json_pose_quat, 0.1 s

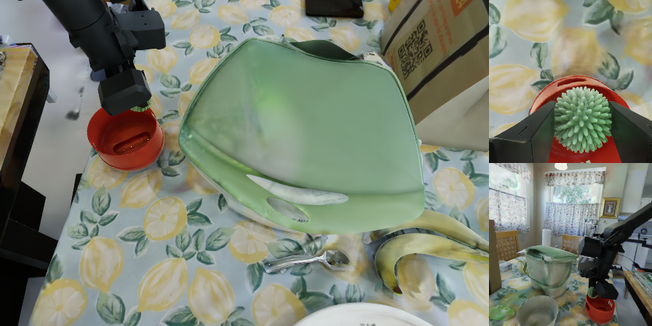R 376 91 125, 20 -6 -98, 30 -95 11, 34. Camera 519 -253 532, 4 45 -89, 100 -8 1
{"arm": {"position": [0.376, 0.091, 0.125], "rotation": [0.043, 0.982, 0.158, 0.093], "gripper": 0.034}}

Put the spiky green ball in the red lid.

{"arm": {"position": [0.346, 0.072, 0.124], "rotation": [0.010, 0.986, 0.152, 0.072], "gripper": 0.029}}
